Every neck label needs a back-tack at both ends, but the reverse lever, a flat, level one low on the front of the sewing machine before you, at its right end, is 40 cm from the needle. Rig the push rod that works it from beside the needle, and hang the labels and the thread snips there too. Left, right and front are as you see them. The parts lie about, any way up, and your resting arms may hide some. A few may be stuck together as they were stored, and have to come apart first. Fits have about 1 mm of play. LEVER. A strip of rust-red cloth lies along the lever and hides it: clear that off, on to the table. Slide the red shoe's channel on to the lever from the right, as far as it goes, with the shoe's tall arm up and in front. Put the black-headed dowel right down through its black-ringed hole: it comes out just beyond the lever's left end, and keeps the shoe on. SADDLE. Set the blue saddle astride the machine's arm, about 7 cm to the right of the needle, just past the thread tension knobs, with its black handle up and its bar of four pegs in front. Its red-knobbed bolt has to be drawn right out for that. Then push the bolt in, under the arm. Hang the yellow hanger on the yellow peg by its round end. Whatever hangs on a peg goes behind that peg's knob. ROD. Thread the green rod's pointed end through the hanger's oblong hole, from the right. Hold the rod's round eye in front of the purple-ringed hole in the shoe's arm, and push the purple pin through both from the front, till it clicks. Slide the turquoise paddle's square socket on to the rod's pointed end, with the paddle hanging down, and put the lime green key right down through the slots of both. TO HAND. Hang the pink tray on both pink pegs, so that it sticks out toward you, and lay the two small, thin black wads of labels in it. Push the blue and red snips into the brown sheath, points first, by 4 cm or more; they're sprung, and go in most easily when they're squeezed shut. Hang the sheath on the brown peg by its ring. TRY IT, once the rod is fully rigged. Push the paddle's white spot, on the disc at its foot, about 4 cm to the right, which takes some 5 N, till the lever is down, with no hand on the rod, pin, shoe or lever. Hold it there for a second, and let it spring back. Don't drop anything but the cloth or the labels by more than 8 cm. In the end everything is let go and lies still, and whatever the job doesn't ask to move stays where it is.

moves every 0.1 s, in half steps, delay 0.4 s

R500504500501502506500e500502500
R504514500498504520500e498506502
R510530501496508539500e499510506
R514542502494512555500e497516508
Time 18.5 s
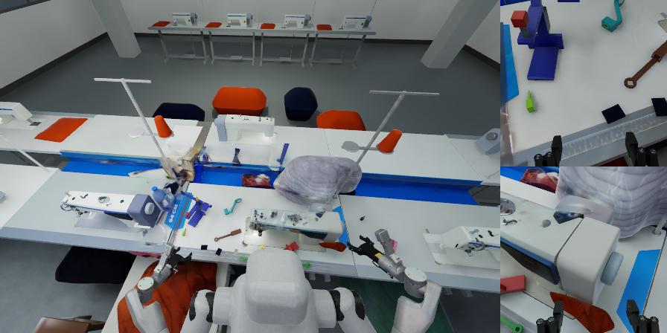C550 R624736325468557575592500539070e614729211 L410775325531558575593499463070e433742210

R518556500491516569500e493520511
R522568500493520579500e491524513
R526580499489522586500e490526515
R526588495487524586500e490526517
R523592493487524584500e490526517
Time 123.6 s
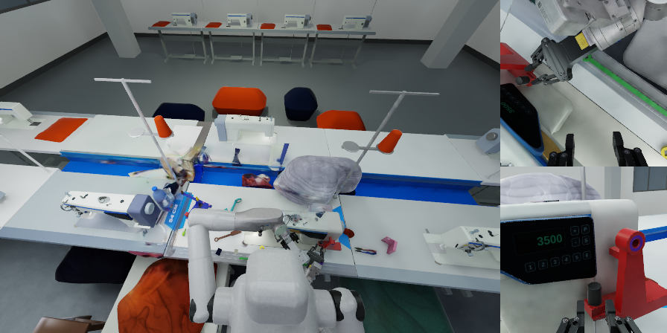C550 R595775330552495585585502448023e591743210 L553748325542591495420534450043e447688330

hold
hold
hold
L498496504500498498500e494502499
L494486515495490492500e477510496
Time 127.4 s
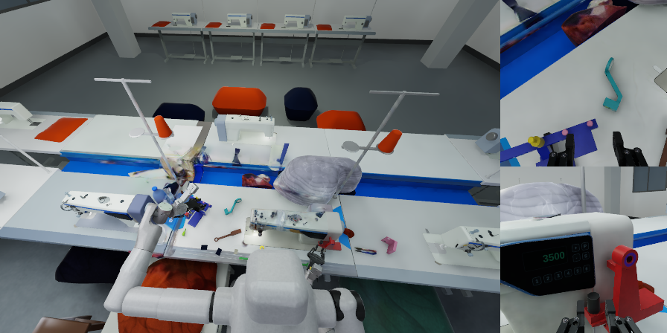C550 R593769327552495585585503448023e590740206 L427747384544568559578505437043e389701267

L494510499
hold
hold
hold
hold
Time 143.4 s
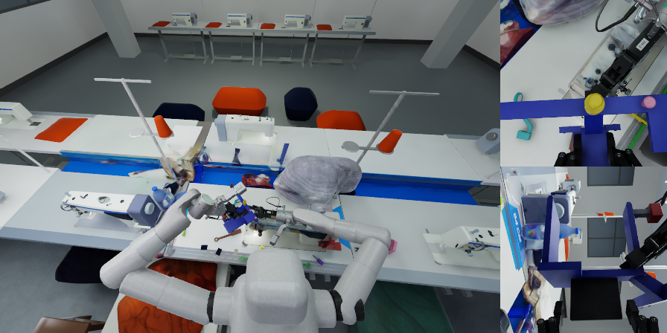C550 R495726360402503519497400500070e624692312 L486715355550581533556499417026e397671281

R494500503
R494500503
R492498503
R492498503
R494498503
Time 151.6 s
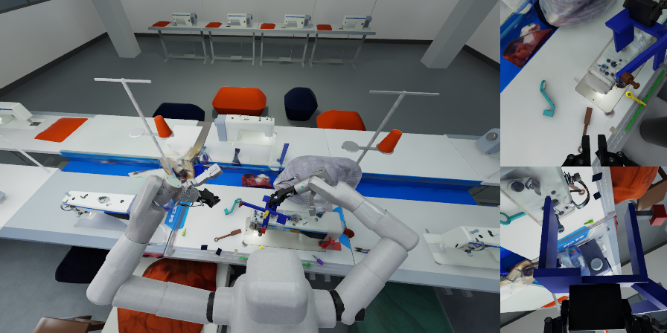C550 R522701361425567499471466411056e624664304 L464684353549581533556500417009e398663271

R501512506512494499490
R501514508516492498490
R503518510516490498490
R503516508514492498490
R503514508508498499490
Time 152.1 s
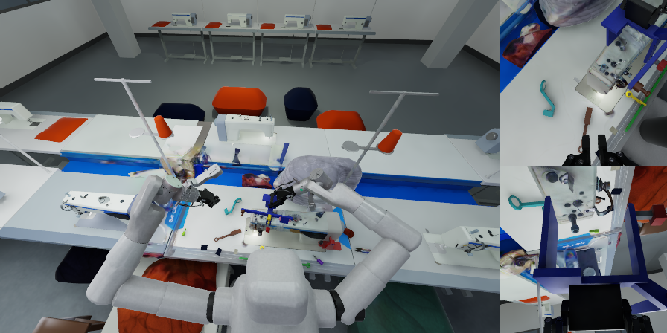C550 R522703362429570503482487402056e623661303 L464684353549581533556500417009e398663271

R503512508
R503514508504500500490
R503512508
R503512510
R505510510
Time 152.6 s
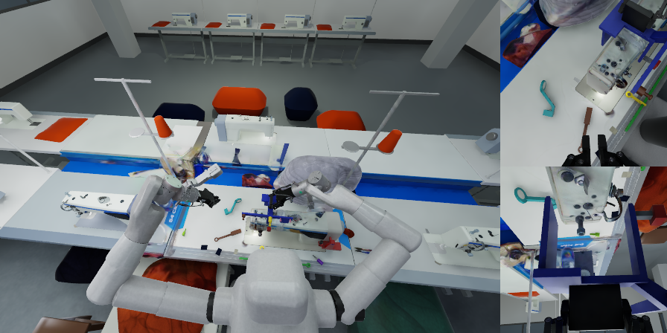C550 R522706362430571505489496401056e624662302 L464684353549581533556500417009e398663271

R505512510
R503510508
R503510508504502500490
R503510508
R505510510
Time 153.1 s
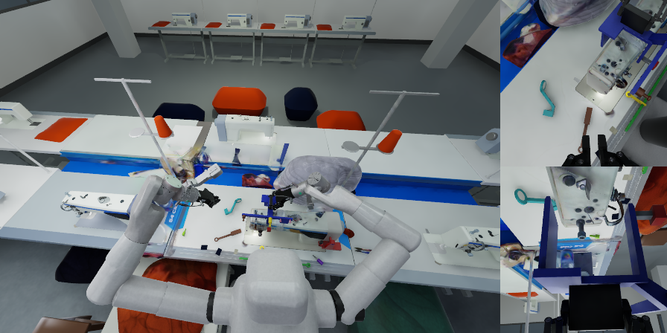C550 R522708362430571505490497401056e624662303 L464684353549581533556500417009e398663271

R505510510502500500490
R503510510
R503510510
R503510510504502500490
R503508510
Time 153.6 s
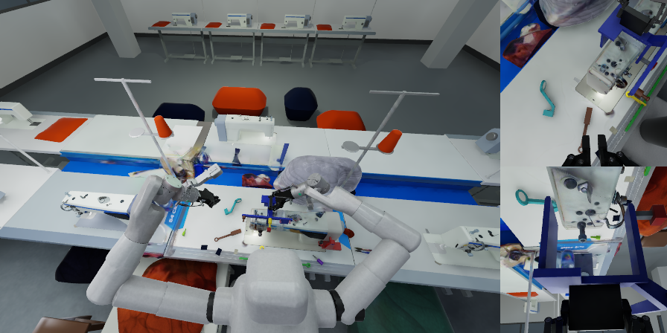C550 R522709362430571505490498400056e624663303 L464684353549581533556500417009e398663271

R503506508
R503504508
R505504508
R503502506
hold
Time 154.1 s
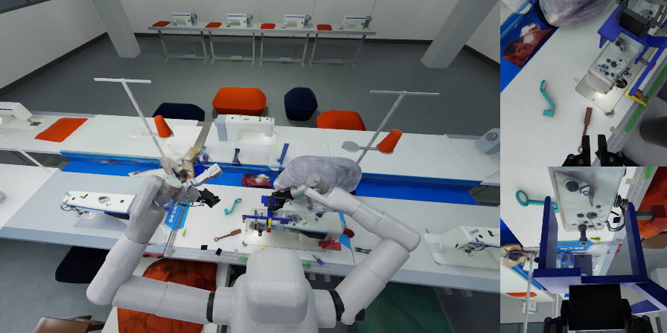C550 R522710362430571506491499400056e624663303 L464684353549581533556500417009e398663271

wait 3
R500502500
R500506500
R500506500
R500508498
R500506498
R500508498
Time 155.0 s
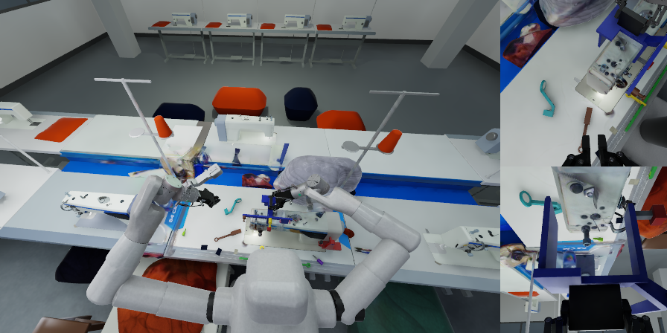C550 R522711363430571507490500401056e624663303 L464684353549581533556500417009e398663271

R500506498
R500506498
R500506498
R502508500
R502508498
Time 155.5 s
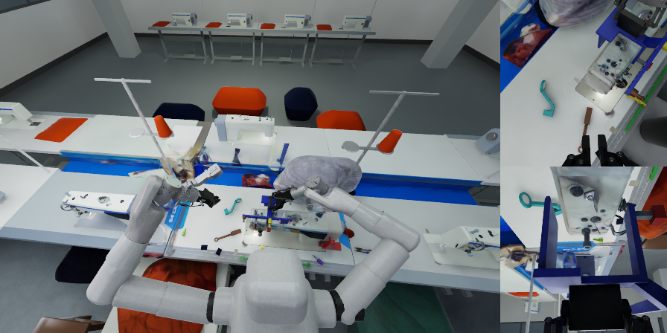C550 R522713363430571507490500401056e624664303 L464684353549581533556500417009e398663271

R500506498
R500506498
R500506498
R500508498
R500506500
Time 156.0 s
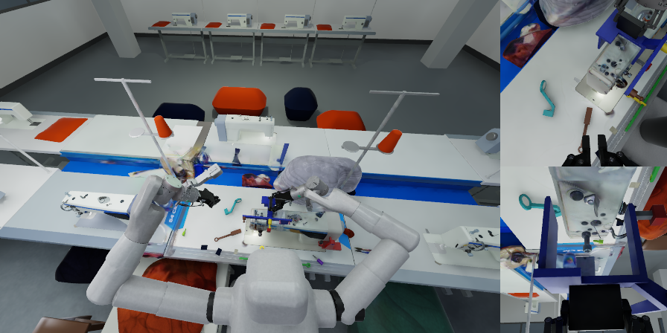C550 R522714363430571507490500401056e625664303 L464684353549581533556500417009e398663271

R500506500
R500506498
R500508498
R500508498
R502506500
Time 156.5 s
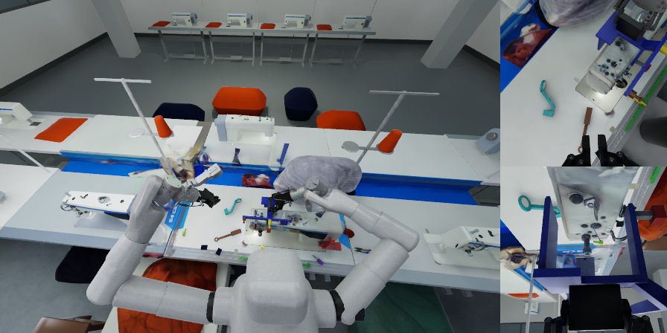C550 R522715363430571507490499401056e625665303 L464684353549581533556500417009e398663271

R502504498
hold
hold
hold
hold
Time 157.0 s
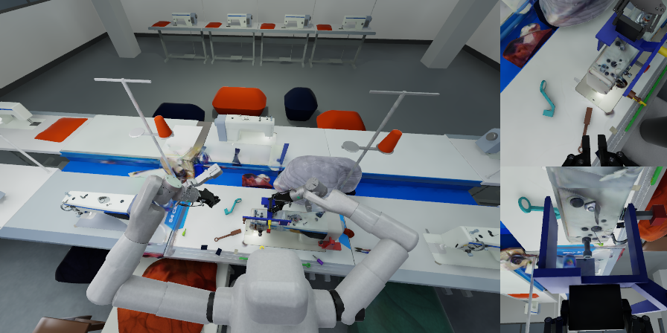C550 R522717363430571507490499401056e625666304 L464684353549581533556500417009e398663271

R500512500
R500522500
R500528498
R500528498
R500528498
R500528498
R500528498
R500528498
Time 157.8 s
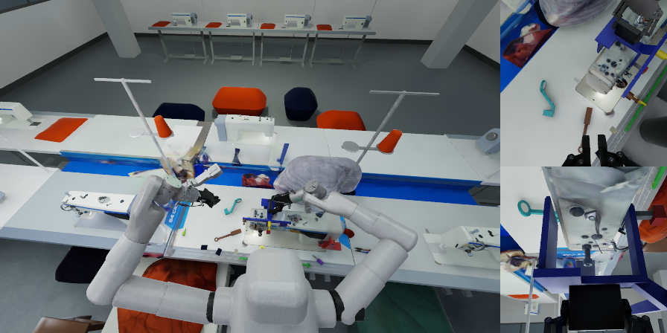C550 R522722363430571507490500401056e625667304 L464684353549581533556500417009e398663271

R500518498
R500516498
R500518500
R500518500
R500516498
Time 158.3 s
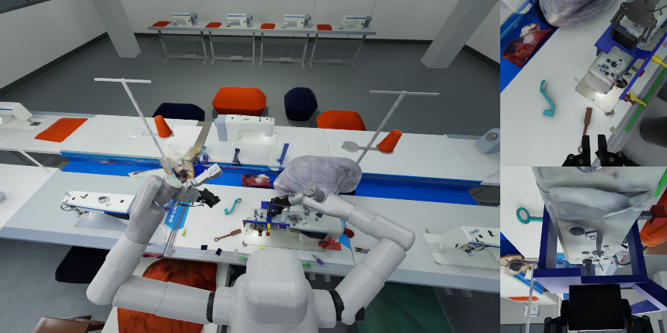C550 R522728363430571507490500401056e625669305 L464684353549581533556500417009e398663271

R500516498
R500516498
R500512498
R500512498
R500512498
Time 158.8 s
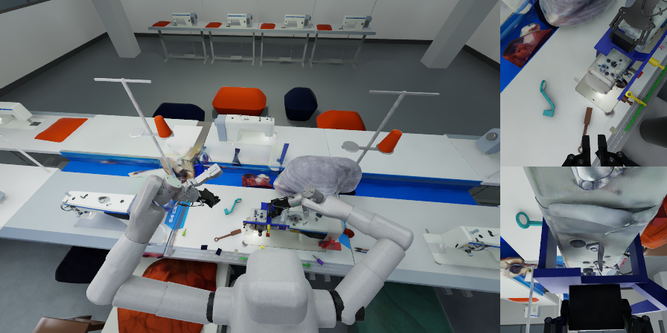C550 R522732363430571507490500401056e625671306 L464684354549581533556500417009e398663271

R500512498
R500510500
R500508498
R498506498
R498506500
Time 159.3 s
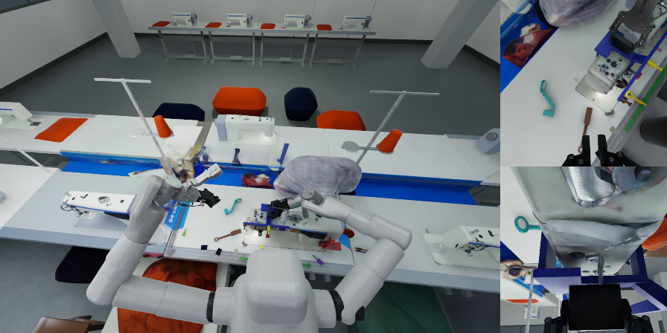C550 R522735363430571507490500401056e626672306 L464684354549581533556500417009e398663271

R498508498
R500508498
R500506498
R498506498
R498506500
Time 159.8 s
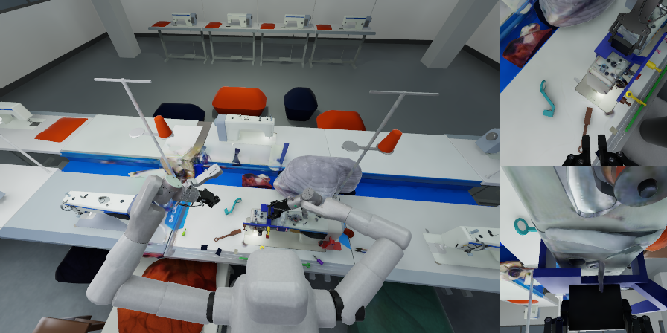C550 R522737363430571507489499401056e625672306 L464684354549581533556500417009e398663271

R500506498
R500506500
R500506500
R500506500
R498506500
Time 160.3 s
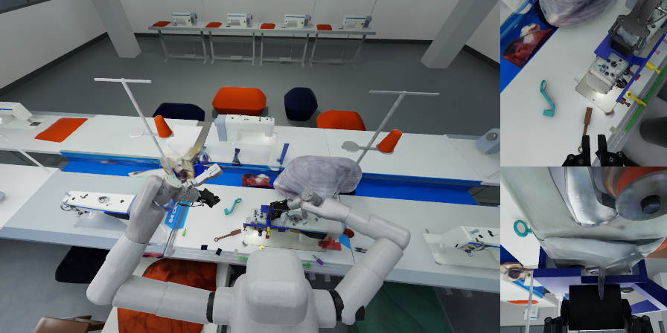C550 R522738363430571507490499401056e625673307 L464684354549581533556500417009e398663271

R498504500
R500504500
R500504498
R500504498
hold
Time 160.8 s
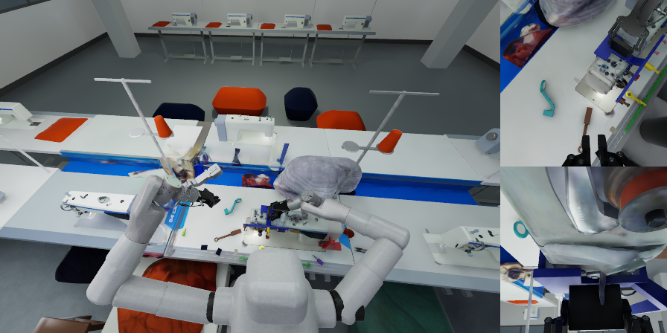C550 R522739363430571507490500401056e625673307 L464684354549581533556500417009e397664271

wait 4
L500504500e498502500
L504514500496502498500e498506504
L510530501494506497500e497510510
L514544500489508495500e496516517
L518558500485510494500e494520521
L524572497483512490500e495526525
L525584493481512488500e493532525
L529590489478514486500e493538525
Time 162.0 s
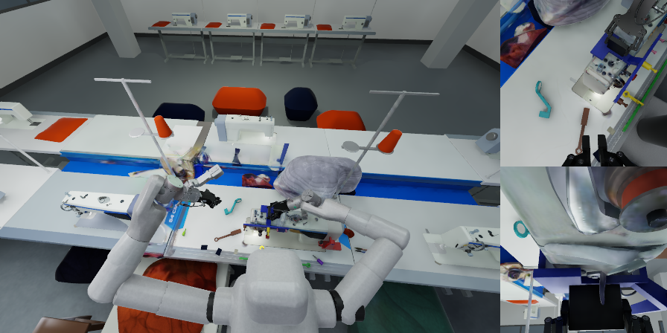C550 R522739363430571507490500401056e625673307 L466688354551581529554497416009e397665273

L533596484478514482500e493542527
L534600476476512481500e490546523
L533602468474508479500e490550519
L534602464471506477500e492552515
L532602458471506477500e491552511
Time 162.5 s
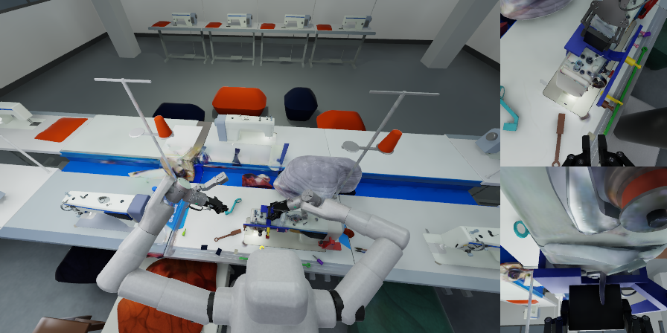C550 R522739363430571507490500401056e625673307 L474709352563577508541476412009e395673279

L531598452471502475500e492554505
L531592448471498475500e492554497
L528588445471494475500e491550491
L526582443471492475500e492548485
L520576444469488477500e492544481
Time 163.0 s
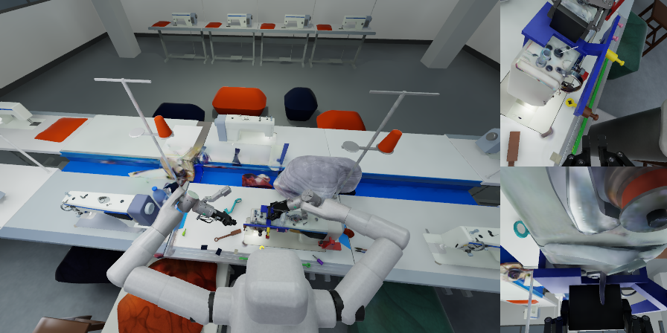C550 R522739363430571507490500401056e625673307 L482731344576564490529452417009e394684283

L518570444470484479500e493538477
L514566444472482481500e493532473
L510562447472482483500e493528473
L507558449472480485500e495522472
L503552451475480489500e495516470
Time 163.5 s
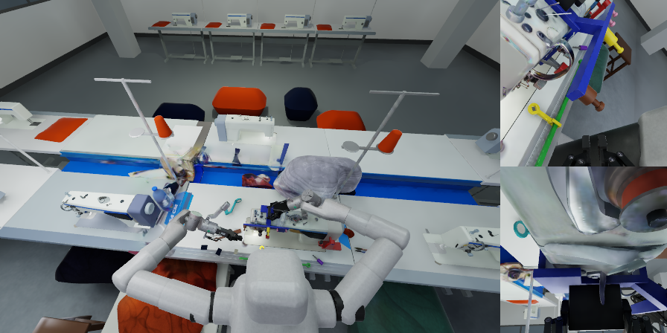C550 R522739363430571507490500401056e625673307 L489753330591539484520426436009e391697279

L499548454475480493500e495510472
L497542458477480494500e495506474
L496540460479482496500e497504476
L494534466483486496500e498504480
L495528470486488498500e498502484
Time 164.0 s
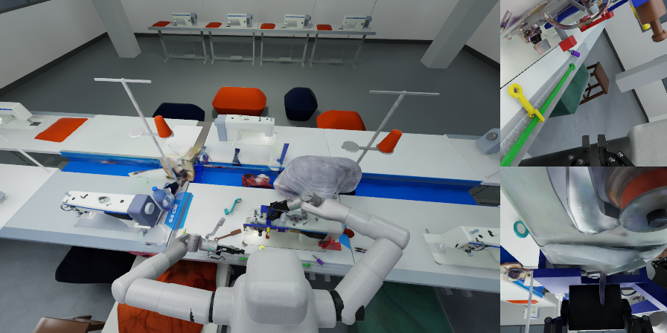C550 R522739363430571507490500401056e625673307 L491766319597525494520411458009e390702273

L495522476488488499500e498498486
L496516482490492501500e499496490
L497510488494496501500e499498494
L497504494e500500498
hold
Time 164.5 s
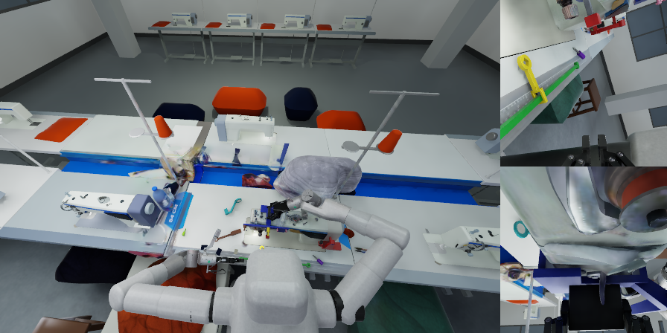C550 R522739363430571507490500401056e625673307 L490774312598522504522406473009e389703269

hold
hold
hold
hold
hold
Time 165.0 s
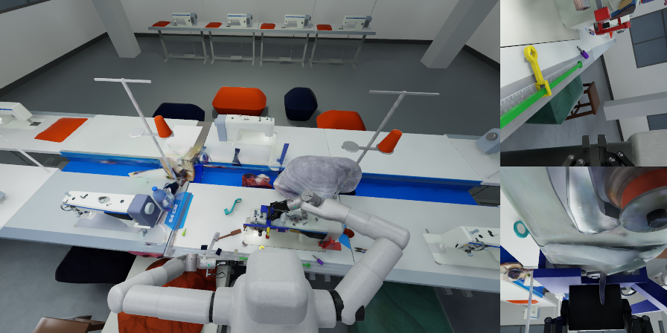C550 R522739363430571507490500401056e625673307 L489775310597522505523406476009e389704268

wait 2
L508500501e500504504
L531500505504498496500e504516514
L562500511505494491500e507536523
L588496515504490485500e513556529
L604486517502484482500e519572524
L611478522498476478500e526586513
L606470533493466475500e532596499
L589468541487460473500e536600482
L564472547481456474500e540594463
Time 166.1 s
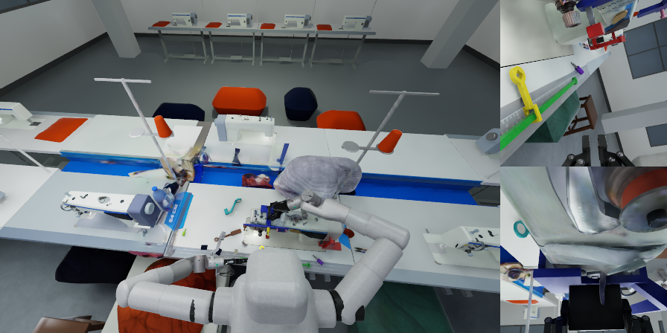C550 R522739363430571507490500401056e625673307 L503775314598515513518405474009e391711271

L536482552476454479500e541582451
L513494547474458483500e537566448
L500500536479466488500e529546455
L496504521487478493500e519526470
L499500506496492496500e508512485
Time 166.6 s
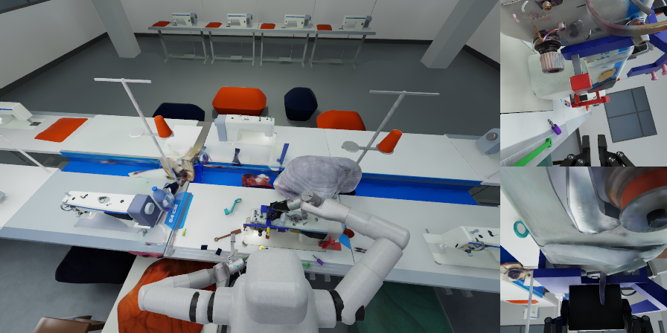C550 R522739363430571507490500401056e625673307 L523768327589499546506401487009e399733269

hold
hold
hold
hold
hold
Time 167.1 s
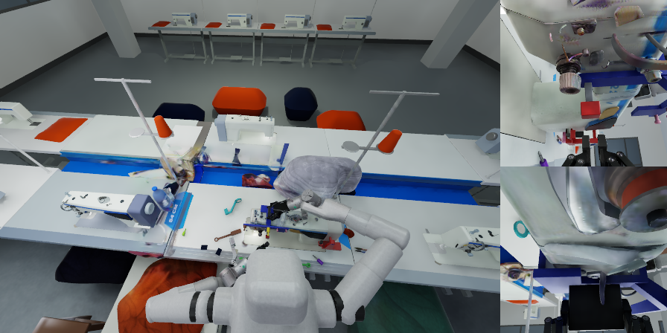C550 R522739363430571507490500401056e625673307 L524768333577500564500400500009e404742261

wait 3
L501500508
L502502514
L500502520
L500502520
L500500520
L500500518
L499500512
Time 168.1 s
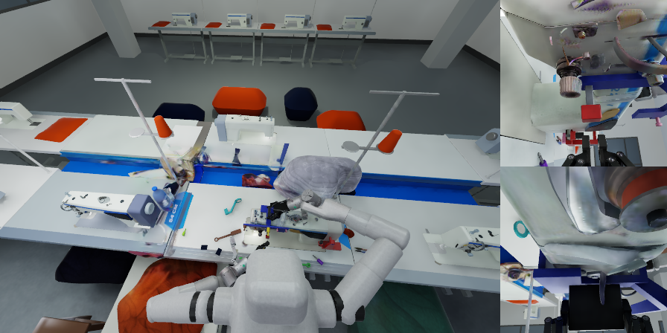C550 R522739363430571507490500401056e625673307 L524768335577500563500400500009e405743261

L499500512
L502500514
L500500514
L499498512
L499500512
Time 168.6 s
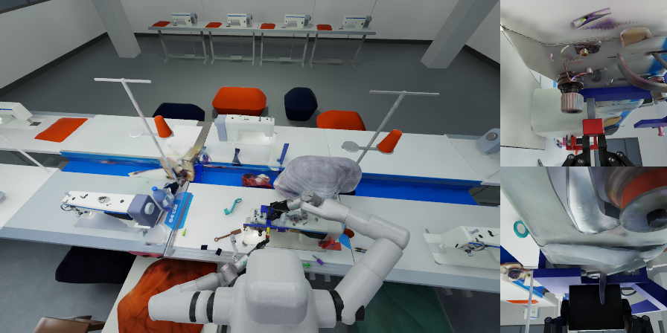C550 R522739363430571507490500401056e625673307 L524768338577500563500400500009e406744263

L499500512
L499500512
L499500512
L499498512
L499500512
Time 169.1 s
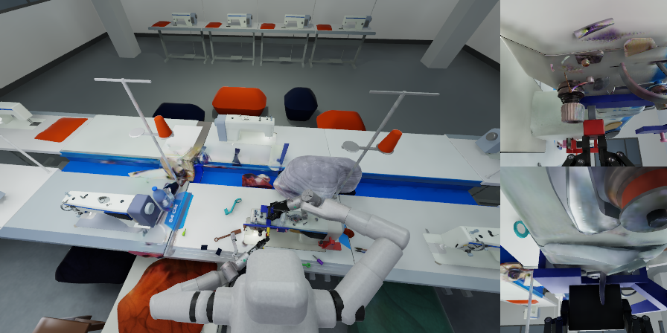C550 R522739363430571507490500401056e625673307 L525769341577500563500400500009e407745264

L499500512
L499498508
L499498508
L499500510
L499500512
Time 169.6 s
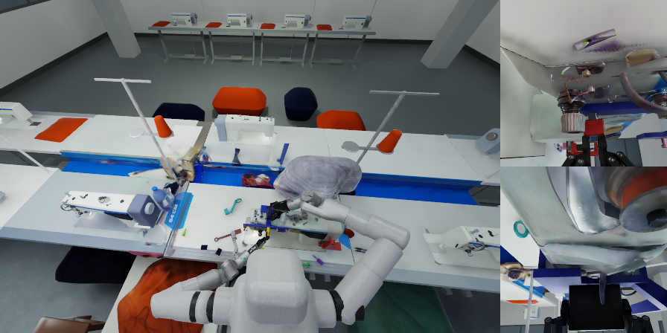C550 R522739363430571507490500401056e625673307 L525769343577500563500400500009e407745265

L499498512
L499498508
L497498508
L497500508
L497500508
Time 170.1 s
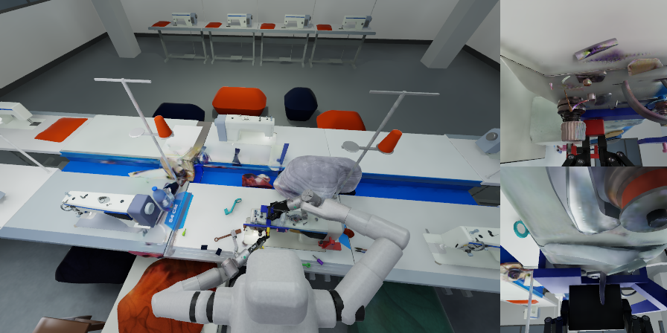C550 R522739363430571507490500401056e625673307 L525769344578500563500400500009e408746265

L497498508
L497498508
L497498508
L497498508
L497498508
R500504500500498500514 L496498496500498502519
R500504500500498500513 L494498485500500502519
R502502498500500500510 L493496475502500500513
L495502470
L497504468500502500500
L498502480
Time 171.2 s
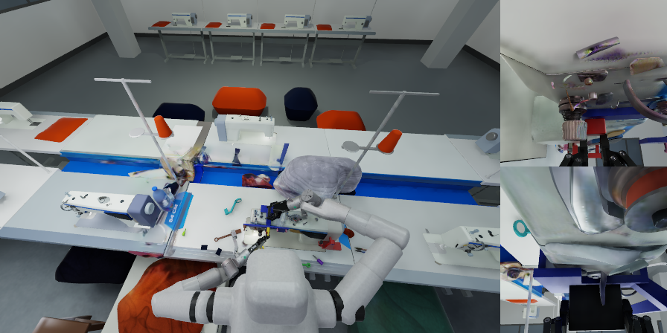C550 R522739363430571507490500400066e625673307 L525768343578500563500400500024e407745265

R510492499 L495502489504502504500
R518484498 L491500491509502507500
R520478500 L487500491509502507500
R520478500 L487498493509504507500
R520478500 L487500493509504507500
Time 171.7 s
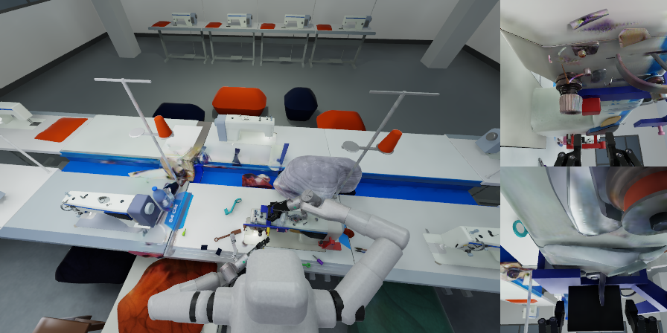C550 R523739363430571507490500400068e626673306 L524768338578499562501400498026e405743263

R522476500 L489498493511504507500
R514484500 L493498495507502505500
R508480501 L492498497506502503500
R506474499 L490498499509502505500
R504468502 L488500499509502507500
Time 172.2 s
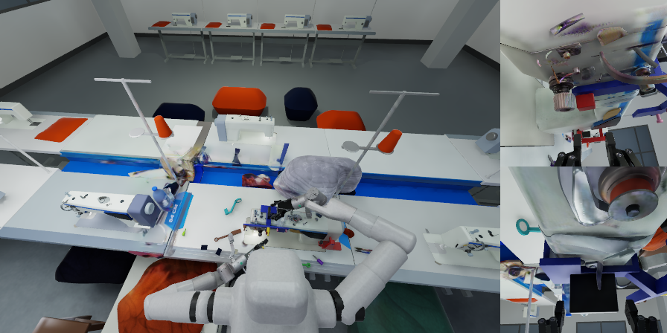C550 R527734363430571506490500400068e628672303 L522768336580499560507401490026e403740263

R504466502 L488498501511504507500
R504466502 L486496502511504507500
R504466504 L486498502511502509500
R502476504 L490498501507502505500
R500488504 L484496502513504509500
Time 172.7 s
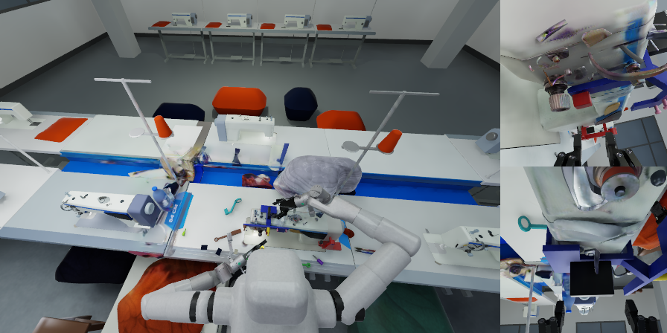C550 R530728362430571506490499400068e629670301 L519767335582499557512402481026e401737263

R500494502 L476494501522508516500
R500496500 L476496505520506514500
L476494505520506514500
L472494501524508516500
L476494503519506512500
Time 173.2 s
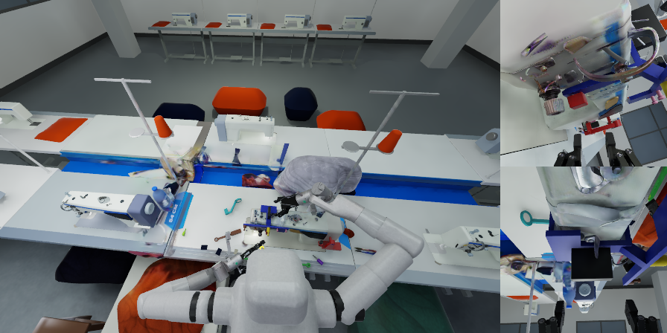C550 R530724362430571507490500400068e630669300 L516766335584499554519407469026e398733264

L476496505520504514500
L472494503524506518500
L476494503517506512500
L478492502519506512500
L474494501524508518500
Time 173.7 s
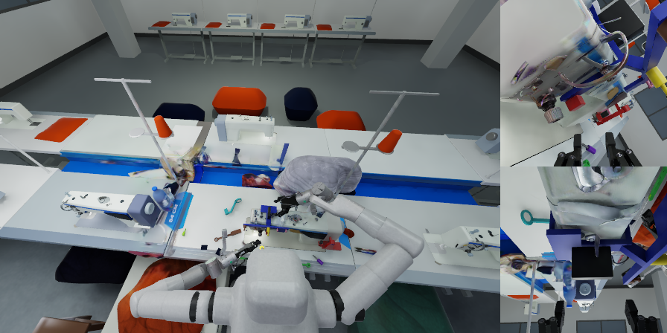C550 R530724362430571507490500400068e630669300 L511765335587500549527416453026e395726265

L476494505520504514500
L474494505519504512500
L472494501524508516500
L476496505520506514500
L476494505520506514500
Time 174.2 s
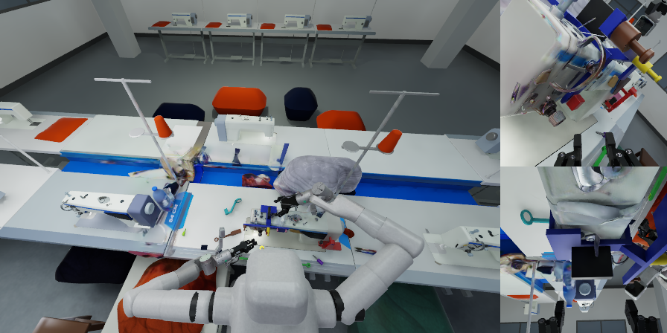C550 R530724362430571507490500400068e630669300 L505764335590504543534432435026e392719265

L474492501524508516500
L476492505519506512500
L476494503520506514500
L472494501524506518500
L476492503517504512500
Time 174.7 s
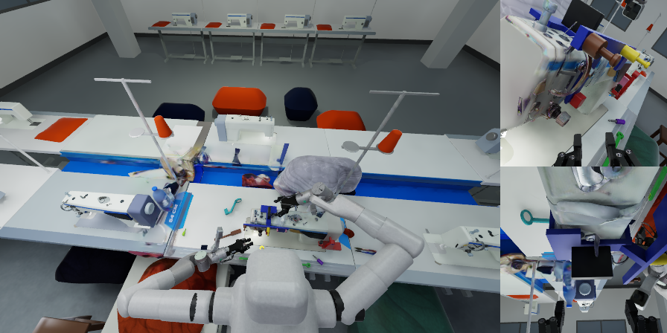C550 R530724362430571507490500400068e630669300 L499763334592508538537451421026e390713265

L478492502517506512500
L476492501524508516500
L476494503519506512500
L478494502517506512500
L478494502520506514500
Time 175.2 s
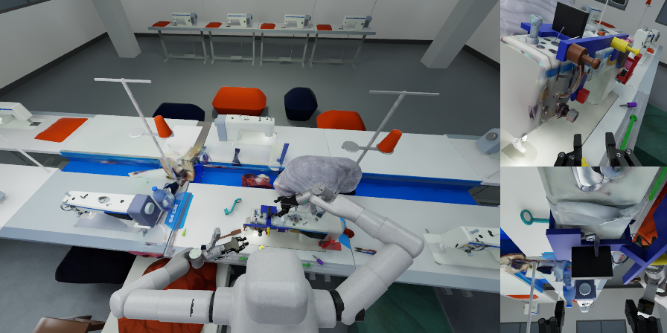C550 R530724362430571507490500400068e630669300 L494762334593512535537467413026e389707264

L478492504517506512500
L484494502513504509500
L490490503509502505500
L494486503
L496484500504500502500
